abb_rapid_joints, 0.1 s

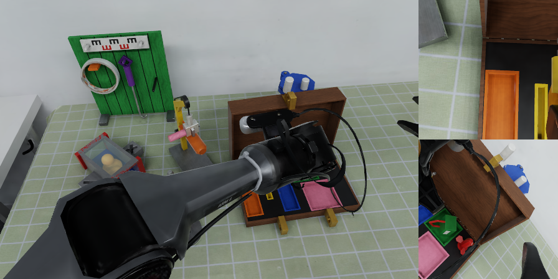R joints 0 55 -44 39 30 -90, 307 -233 294, 79 32 -52, 60 -56 58, 33. L joints -56 129 -106 33 60 -81, 371 -63 91, 49 6 -87, 14 -99 1, 4. Camera 18 34 588, 66 3 -75, -1 -100 -5
T_ROB_R: MoveAbsJ [-0.1,55.2,-44.4,39.3,30.0,-89.7], vmax, fine, tool0;
T_ROB_R: g_MoveTo 33.0;
T_ROB_L: MoveAbsJ [-55.9,129.0,-106.2,33.1,60.3,-81.0], vmax, fine, tool0;
T_ROB_L: g_MoveTo 3.6;

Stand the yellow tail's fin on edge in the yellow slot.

T_ROB_R: g_MoveTo 33.9;
T_ROB_L: MoveAbsJ [-56.4,130.1,-104.4,34.5,57.5,-82.7], vmax, fine, tool0;
T_ROB_L: g_MoveTo 0.0;
